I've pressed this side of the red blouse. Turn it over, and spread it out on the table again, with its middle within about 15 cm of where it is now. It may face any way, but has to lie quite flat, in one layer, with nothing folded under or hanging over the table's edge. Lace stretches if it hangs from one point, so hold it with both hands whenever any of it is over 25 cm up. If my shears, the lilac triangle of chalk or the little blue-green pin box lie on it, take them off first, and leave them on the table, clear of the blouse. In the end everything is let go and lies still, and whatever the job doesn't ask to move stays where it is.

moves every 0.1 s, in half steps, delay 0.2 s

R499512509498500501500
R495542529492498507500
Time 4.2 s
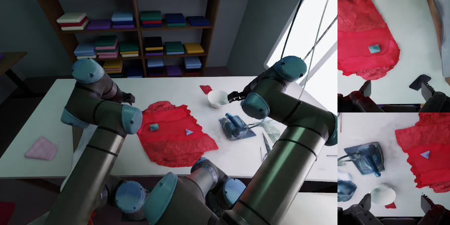C549 R586624375501588547400501499087 L441626373499589546400499500087

R481592560483498512500
R460644586473498515500
R426690597466496513500
R393722591461496508500
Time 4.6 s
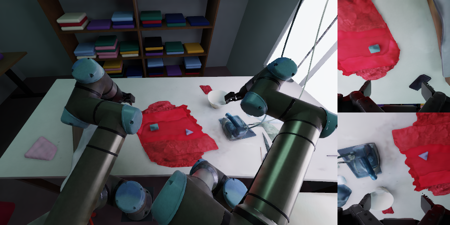C549 R583638384495592539400496498087 L441626373499589546400499500087

R358744568459494503500
R339752536461496496500
R336740500465494490500
R353710473472496486500
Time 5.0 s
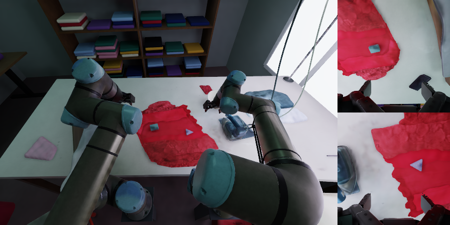C549 R560680398492598515400492497087 L441626373499589546400499500087

R385662461479496486500
R428604466486498490500
R469546483494498495500
R492512494
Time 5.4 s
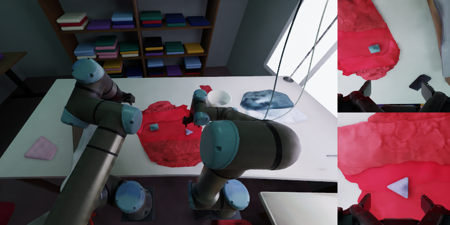C549 R537712392500600500400500495087 L441626373499589546400499500087

hold
hold
hold
L505508509497500499500
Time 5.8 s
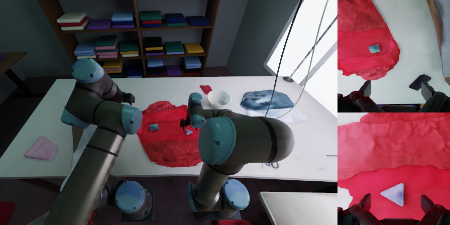C549 R536714392500600500400500495087 L441626373499589546400499500087

L519534532493496498500
L538572566486494496500
L557616593479490494500
L569654606472486492500
L578688605468484491500
L578714593466482492500
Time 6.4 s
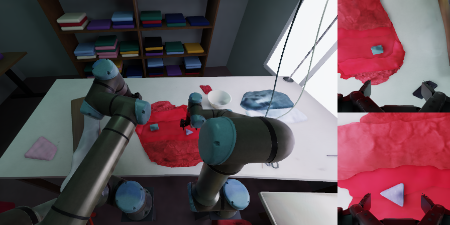C549 R536714392500600500400500495087 L448640385500593538400502495087

L574728573465480494500
L566730548465480496500
L555716527468482500500
L540690508473484500500
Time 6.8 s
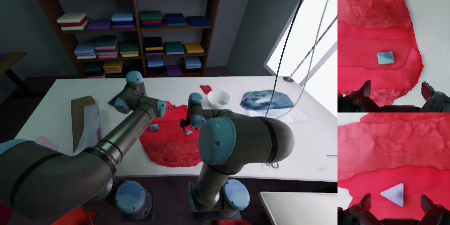C549 R536714392500600500400500495087 L461678401501598517402504483087

L529648497479486500500
L517594495487492500500
L509542495494496500500
L501510497
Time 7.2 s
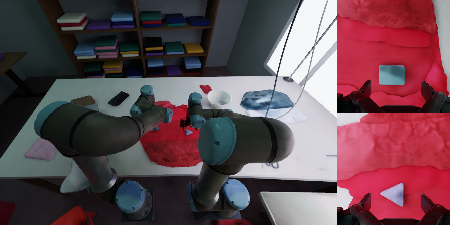C549 R536714392500600500400500495087 L469712403500600501404500472087

L499502498
hold
hold
R503512501500500500487 L503514501
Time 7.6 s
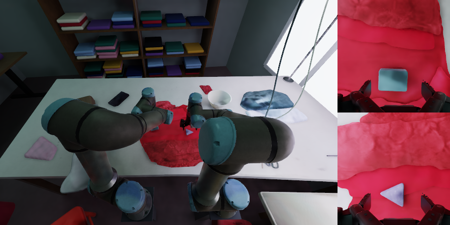C549 R536714392500600500400500495087 L469713402500600500404500472087

R505522503500500500487 L503524501500502500500
R506532505500500500487 L504534501
R508532504 L504534501500504500500
R508534504 L506534500
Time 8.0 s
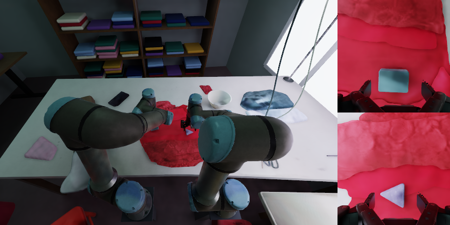C549 R537716392500600500400500495075 L469716403500600500404500472087

R508532504 L504534501500504500500
R505528503 L504530499
R503522501 L502524499
R502520499 L502518499
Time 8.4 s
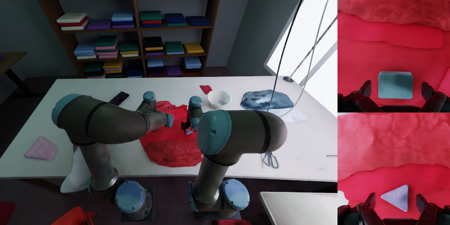C549 R538722393500600501400500495074 L470723403500600500403500474087

R502514499 L502514499
R502510499 L501510497
R502504499498500501460 L499506498500500500460
R502504499498500501460 L499502498500500500460
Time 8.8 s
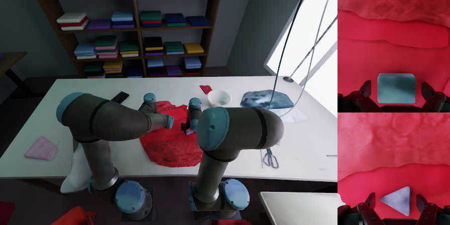C549 R538724393500600501400500495074 L470725403500600500403500474087

R500502500498500501460 L500502500500500500460
R501502502500500500460 L499502498500500500460
R501502502500500500460 L499502498500500500460
R500502500500500500460 L499500498500500500460
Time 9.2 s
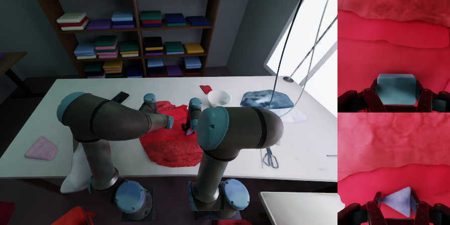C549 R538725393500600500400500494054 L470725403500600500403500474062

R499502498500500500460 L499500498500500500460
R500500500
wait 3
R500488500 L500488500
R500476500 L500476500
R500466500 L501466502
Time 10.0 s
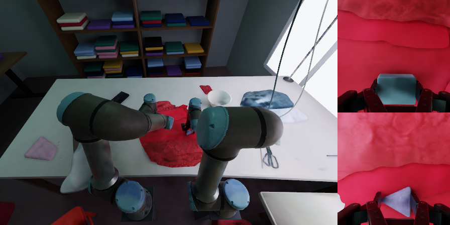C549 R538725393500600500400500494054 L470725403500600500403500474062

R501464502 L501464504
R501464502 L501464504
R501464504 L501464504
R501468502 L501468504
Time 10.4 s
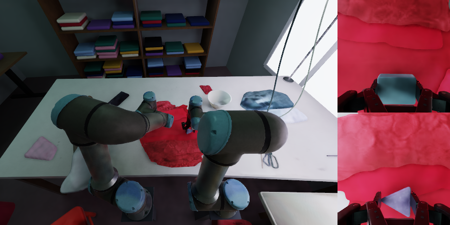C549 R538719393500600500400500494054 L470719402500600500403500474062

R501480502 L501480504
R501490502 L501490504
L501496504
L501496504
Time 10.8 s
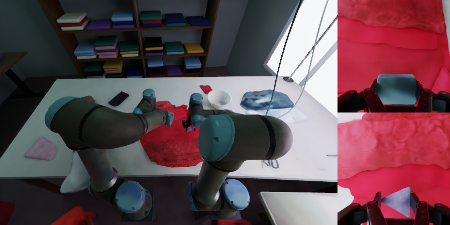C549 R538715393500600500400500495054 L470716403500600500403500474062

L501498504
L501498504
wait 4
L487498512500492500490
L453494549500470500490
L398492593500440500490
L336494630498414501490
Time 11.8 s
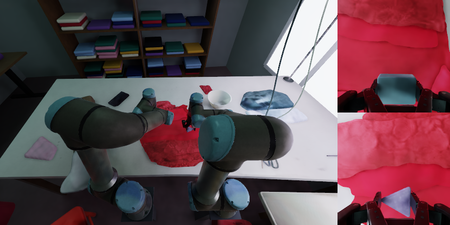C549 R538715393500600500400500494054 L469715405500600501404500471062

L281498641498396501490
L237502630498386501490
L215508601500386500490
L223512567500398500490
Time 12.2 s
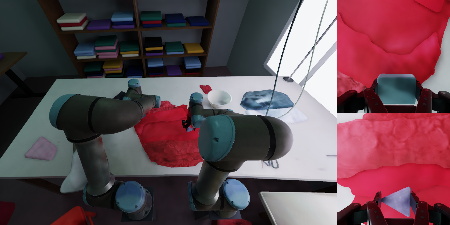C549 R538715393500600500400500494054 L432713430500600500440500420062

L268514536498418501490
L347512513498446501490
L431508501498476501490
L482506497
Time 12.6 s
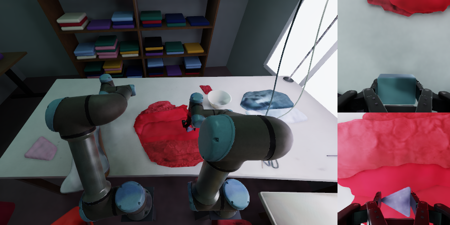C549 R538715393500600500400500494054 L392715440500600500487500401062

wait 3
R499500504
R498496521500504500490
R497492545500510500490
R497488568498516501490
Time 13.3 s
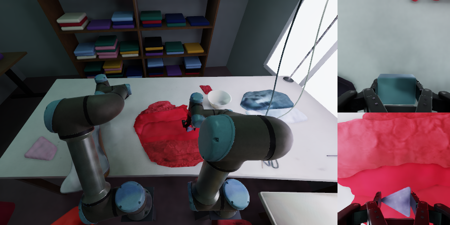C549 R538714394500600500400500495054 L387716439500600500493500400062

R497484589498518501490
R497482608498522501490
R495482623500526500490
R495482636500530500490
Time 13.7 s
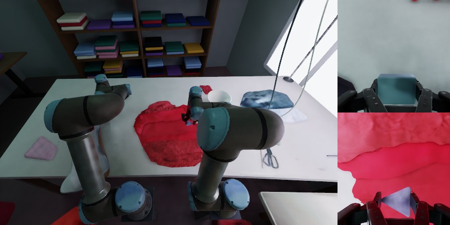C549 R538711410500600500400500506054 L387716439500600500493500400062

R494484645500532500490
R493488649498534501490
R494494651498534501490
R493498649498536501490
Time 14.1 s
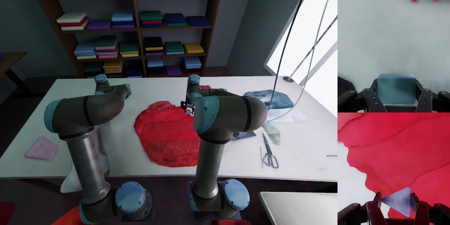C549 R537707436500600501403500525054 L387716439500600500493500400062

R492502645498536501490
R492506639498538501490
R491512629500536500490
R491518618499536498490
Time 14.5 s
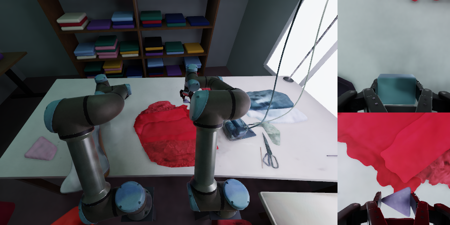C549 R536706460499600500410499544054 L387716439500600500493500400062

R490522606499534498490
R492524595498534501490
R493526582498532501490
R493526569498528501490
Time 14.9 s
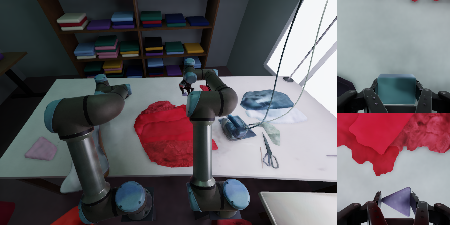C549 R535708482500600501422500563054 L387716439500600500493500400062

R495526556500526500490
R495526544500522500490
R495524531498518501490
R495518523498512501490
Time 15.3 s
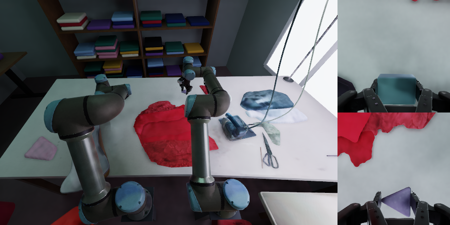C549 R534712494500600501435499576054 L387716439500600500493500400062

R495514512498508501490
R497510503
R497508499
R497506497
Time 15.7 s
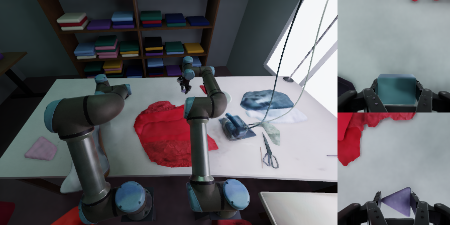C549 R534714499500600500441499581054 L387716439500600500493500400062

hold
R497504497
R497504497
R497504499
hold
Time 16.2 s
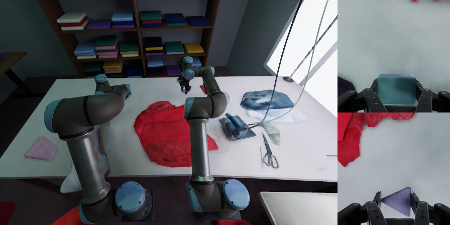C549 R534715498500600500441500581054 L387716439500600500493500400062

hold
hold
hold
R499514498 L500510500
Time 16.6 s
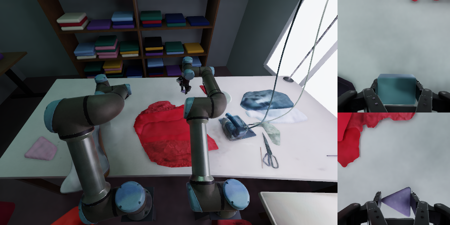C549 R534715498500600500441500581054 L387716439500600500493500400062

R500526500 L500522500
R500534500 L500532500
R501532502 L502534499
R500532500499498498490 L502532499
R501532502 L502532499501500497490
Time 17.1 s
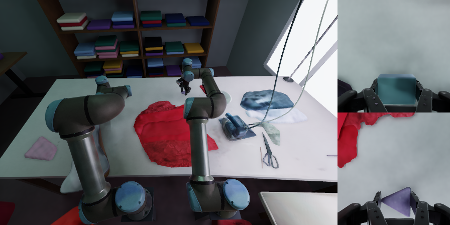C549 R534719498500600500441500581054 L387719440500600500493500400062

R500528500 L499526498
R501520502 L499522498
R500518500 L499518498
R501512502 L499514498
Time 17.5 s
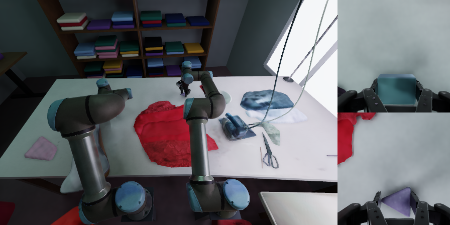C549 R533725498500600499441501580054 L387724440500600500493501400062

R501508502 L499510498
R503504501502500499519 L499504498500500500522
R503500501502500499519 L499504498500500500522
R502500499500500500519 L499502498500500500522
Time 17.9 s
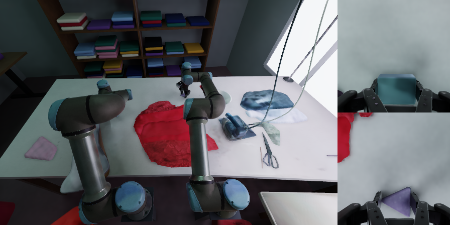C549 R533727498500600500441500580054 L387727440500600500493501400062

R500498500500500500515 L500500500500498500516
L500500500
hold
R501492502
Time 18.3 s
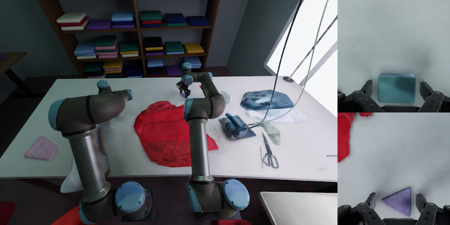C549 R533728498500600500441501580073 L387727440500600500494500400084

R501494502
R501496502
hold
hold
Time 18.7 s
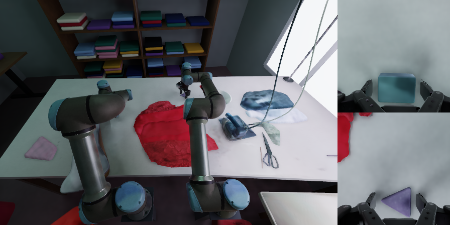C549 R533727498500600500441500580073 L387727440500600500494500400084

hold
R499490498 L500488500
R499478498 L500476500
R500468500 L500466500
